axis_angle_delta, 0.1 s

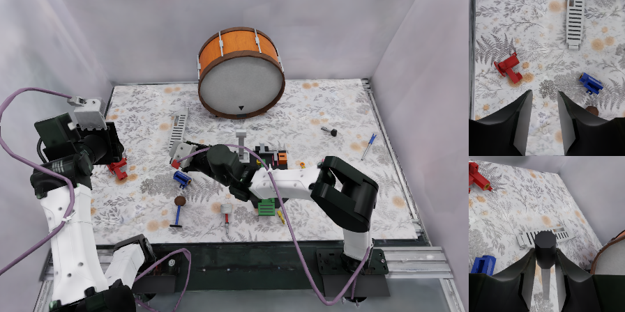R 299 188 192, 57 82 -9, 72 -44 53, 20. L 259 359 262, 81 0 -59, 0 -100 1, 30. Camera -126 23 853, 51 2 -86, 0 -100 -2

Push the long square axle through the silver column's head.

right position: -1.7 1.4 2.8; rotation: 0.96 -0.24 0.14 10.4; gripper: 0.0
left position: 0.0 0.0 0.0; gripper: 3.0
